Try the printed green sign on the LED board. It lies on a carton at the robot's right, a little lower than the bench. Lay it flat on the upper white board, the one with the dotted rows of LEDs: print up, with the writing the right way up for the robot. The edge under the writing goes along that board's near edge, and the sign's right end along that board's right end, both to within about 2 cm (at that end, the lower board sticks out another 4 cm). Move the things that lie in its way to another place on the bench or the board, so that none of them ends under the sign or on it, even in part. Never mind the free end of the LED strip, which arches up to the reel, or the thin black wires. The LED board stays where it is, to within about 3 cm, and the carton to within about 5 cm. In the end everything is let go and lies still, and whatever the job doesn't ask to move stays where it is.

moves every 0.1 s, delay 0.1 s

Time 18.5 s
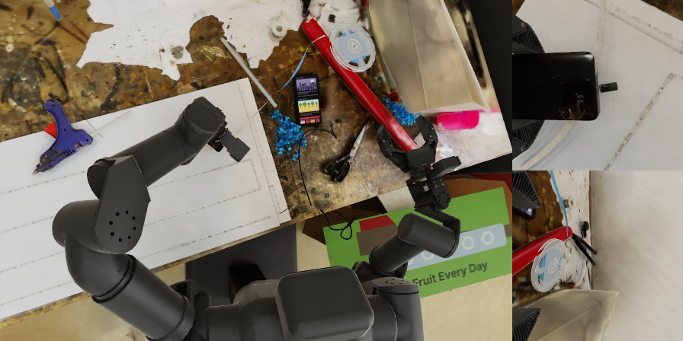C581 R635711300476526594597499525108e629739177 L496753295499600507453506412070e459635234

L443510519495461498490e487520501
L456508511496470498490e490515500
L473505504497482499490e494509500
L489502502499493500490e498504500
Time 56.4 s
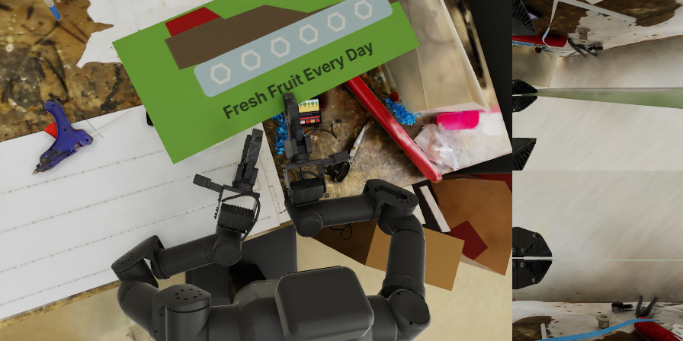C581 R556713309481503598502600498004e635715228 L536715290522500598500400500109e460734184

R501489501503500501497
R501488501504500501497
R501489501504500501497
R501488501504500501497
R502490501503501501497
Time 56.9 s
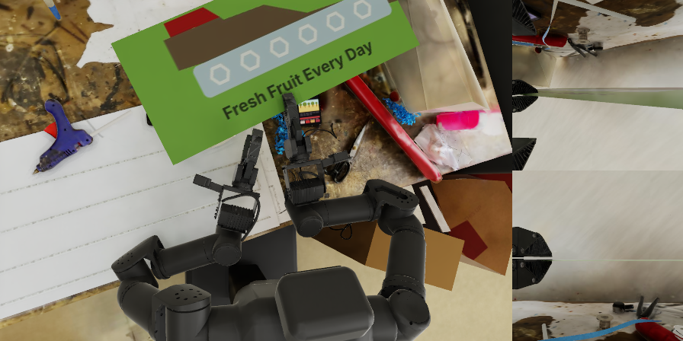C581 R556713309480502598502600498004e635715228 L536715290522500598500400500109e460734184

R502490501503501501497
R501489501503500501497
R500488501504500501497
R500488501504500501497
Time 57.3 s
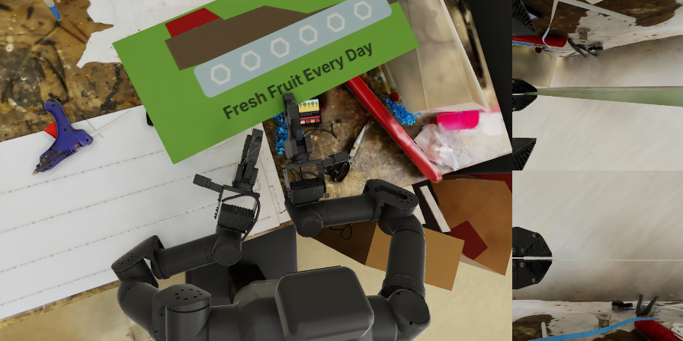C581 R556713309480503598502600497004e635716228 L536715290522500598500400500109e460734184

R502488501504500502497
R501489501503500502497
R502489501503500501497
R502490501503501501497
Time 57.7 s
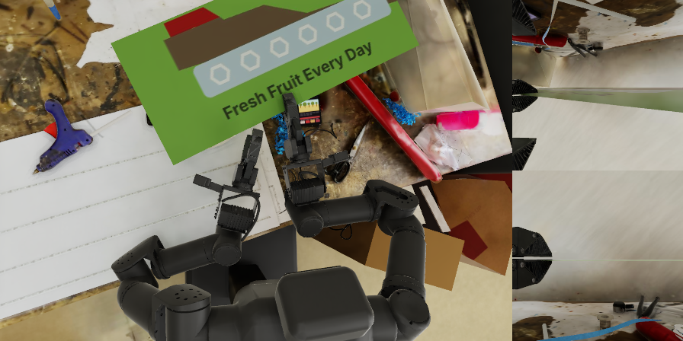C581 R556713309480503598502600498004e635716228 L536715290522500598500400500109e460734184

R501489501504501501497
R501488501504500501497
R500488500504500501497
R501489501503500501497
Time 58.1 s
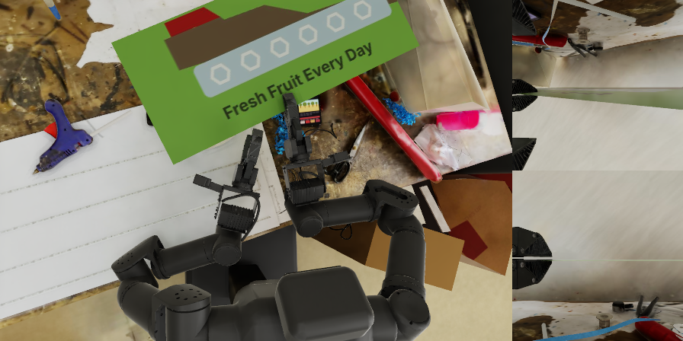C581 R556713309480502598502600498004e635716228 L536715290522500598500400500109e460734184

R501489501503500501497
R501489501503500501497
R502488501504500501497
R502488501504501501497
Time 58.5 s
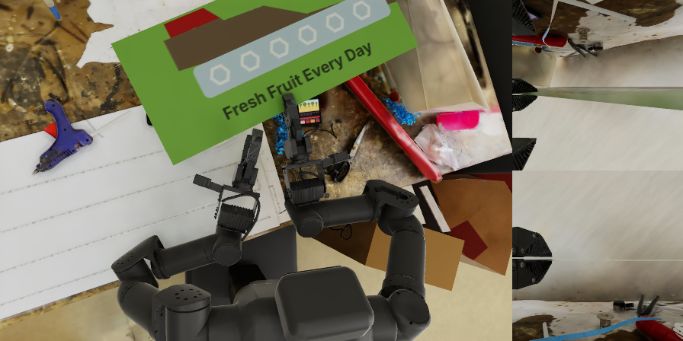C581 R556713309480503598502600498004e635716228 L536715290522500598500400500109e460734184

R501488501503501501497
R500489501503500501497
R500488501504500501497
R501489501504500501497
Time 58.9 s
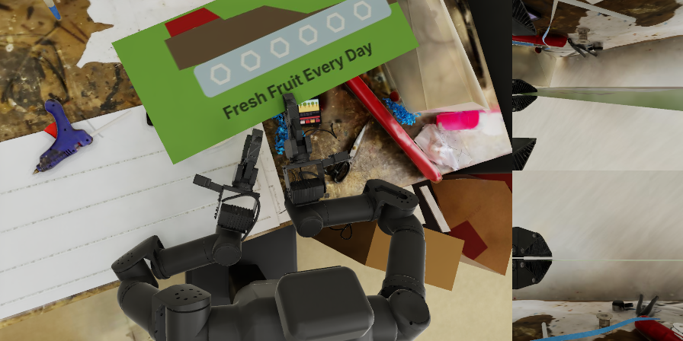C581 R556713309480503598502600498004e635715228 L536715290522500598500400500109e460734184

R502489501504500501497
R502490501503500501497
R502489501503501501497
R501489501503501501497
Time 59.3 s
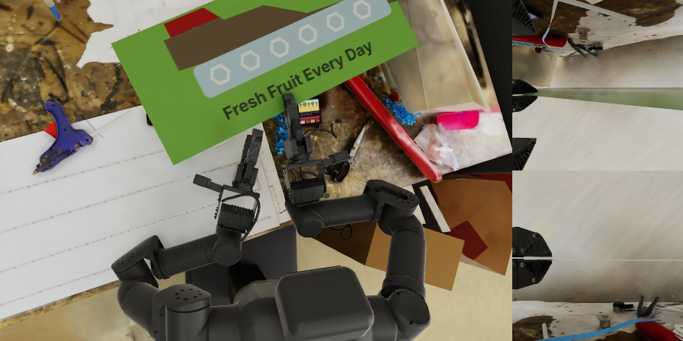C581 R556713309480503598502600497004e635716228 L536715290522500598500400500109e460734184

R501488501504500501497
R500489501504500501497
R501489501503500501497
R502489501503500501497
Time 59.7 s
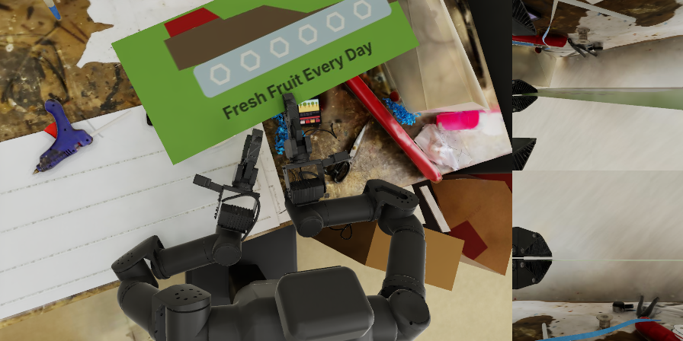C581 R556713309480503598502600498004e635715228 L536715290522500598500400500109e460734184

R501489501504500501497
R501488501504501501497
R502490501503501501497
R501490501503500501497
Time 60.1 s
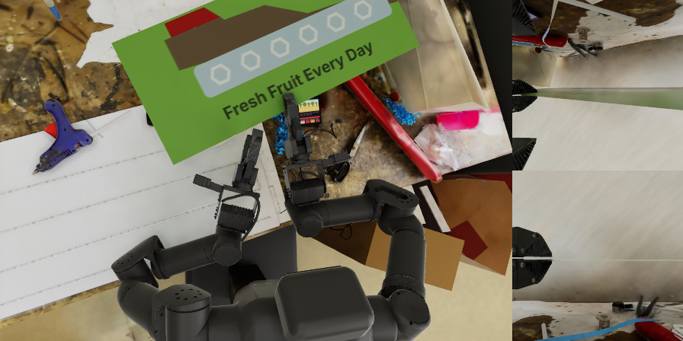C581 R556713309481503598502600498004e635715228 L536715290522500598500400500109e460734184

R500489501504500501497
R501488501504500501497
R502489501503500501497 L502499505500498500460
R502489501503500501497 L504498509500496500460
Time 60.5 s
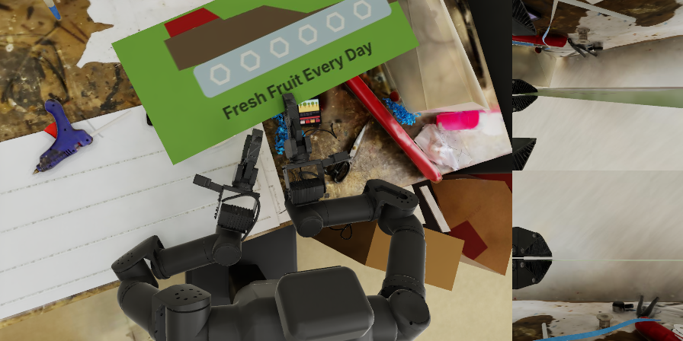C581 R556713309480503598502600498004e635715228 L536715291521501598500400501105e462734184

R501489501503501501497 L505497511500496500460
R501489501504501501497 L504498510500497500470
R501488501504500501497 L503498509500497500487
R500489501504500501497 L502498508500497500495
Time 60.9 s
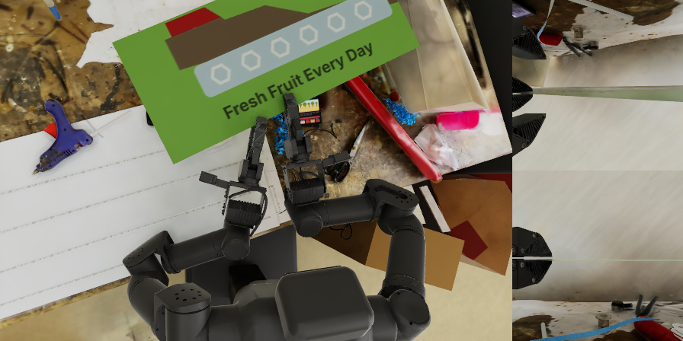C581 R556713309481502598502600498004e635715228 L538715294516501599501400501062e468737187

R501490501503500501497 L502497507
R501489501503500502497 L501498507500498500473
R501489501503500502497 L501498506500499500473
R502489501504500501497 L502498506500500500480
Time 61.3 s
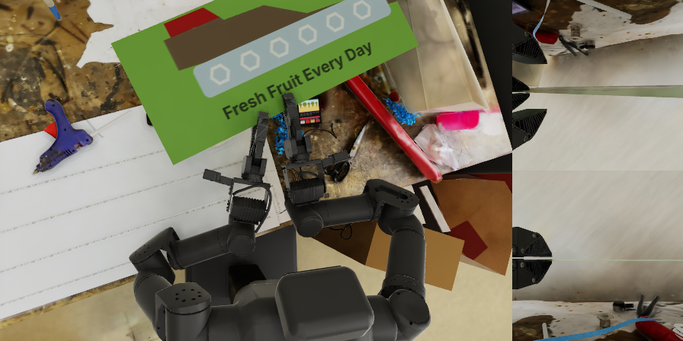C581 R556713309480503598502600498004e635715228 L539714296514501599500400501049e471738189

R502489501504501501497 L502498506500500500493
R502490501503501501497 L502498505
R501490501503500501497 L501499504
R500489501503500501497 L501499504
